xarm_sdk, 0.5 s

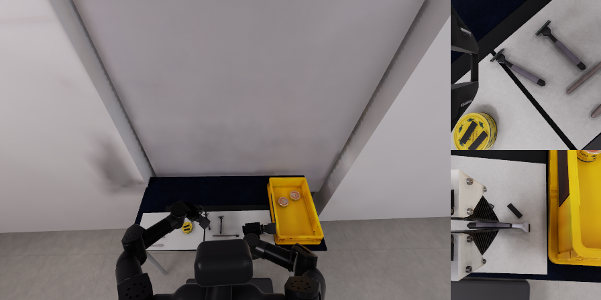R 471 -196 46, 29 -19 -94, -96 -7 -28, 12. L 562 184 117, 32 -12 -94, -70 64 -32, 38. Camera -55 -47 1398, 69 4 -73, 2 -100 -4
right.set_servo_cartesian([470.9, -195.8, 45.5, -163.1, -11.7, -89.2])
right.set_gripper_position(129)
left.set_servo_cartesian([561.5, 184.4, 116.5, -161.5, 6.9, -130.3])
left.set_gripper_position(391)

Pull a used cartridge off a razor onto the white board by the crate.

right.set_servo_cartesian([470.2, -198.1, 40.2, -163.1, -11.6, -90.8])
right.set_gripper_position(0)
left.set_servo_cartesian([561.3, 184.2, 116.6, -161.4, 6.9, -130.3])
left.set_gripper_position(0)
